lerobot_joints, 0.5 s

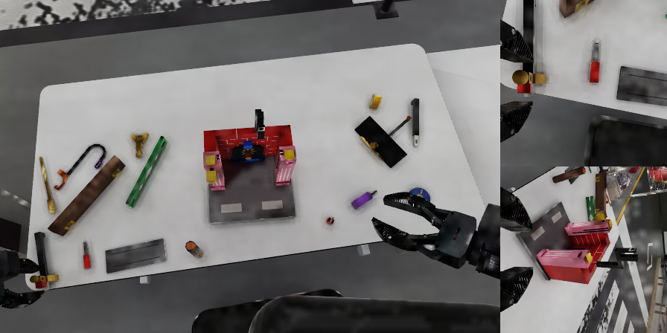R joints 58 -25 -26 -137 -17 9 43, 254 -234 236, 62 63 -47, 72 -70 0, 43. L joints -23 80 -64 -68 14 -16 -46, 279 542 57, 4 -25 -97, -99 -16 0, 48. Camera 141 58 925, 35 -7 -93, -19 -98 0
{"right_j1.pos": 58.0, "right_j2.pos": -25.3, "right_j3.pos": -26.2, "right_j4.pos": -137.0, "right_j5.pos": -16.5, "right_j6.pos": 9.2, "right_j7.pos": 43.3, "right_grip.pos": 43, "left_j1.pos": -23.2, "left_j2.pos": 80.4, "left_j3.pos": -63.8, "left_j4.pos": -68.5, "left_j5.pos": 13.9, "left_j6.pos": -16.2, "left_j7.pos": -45.7, "left_grip.pos": 48}

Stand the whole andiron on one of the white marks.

{"right_j1.pos": 58.0, "right_j2.pos": -25.3, "right_j3.pos": -26.2, "right_j4.pos": -137.0, "right_j5.pos": -16.5, "right_j6.pos": 9.2, "right_j7.pos": 43.3, "right_grip.pos": 43, "left_j1.pos": -23.1, "left_j2.pos": 78.5, "left_j3.pos": -64.2, "left_j4.pos": -66.8, "left_j5.pos": 12.8, "left_j6.pos": -16.2, "left_j7.pos": -44.5, "left_grip.pos": 6}
